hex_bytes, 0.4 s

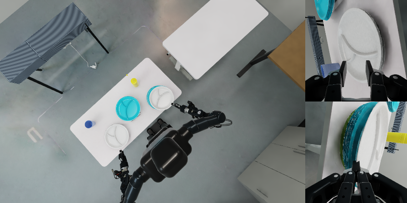R 204 1362 94, -72 57 39, -50 -82 27, 3. L -310 1331 -382, -33 58 75, 24 82 -53, 35. Camera 1461, 0 100 9, 100 0 0

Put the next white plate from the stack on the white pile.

A92B1CA5E7BB95F71FFFFAE74CFAD282EA22963974
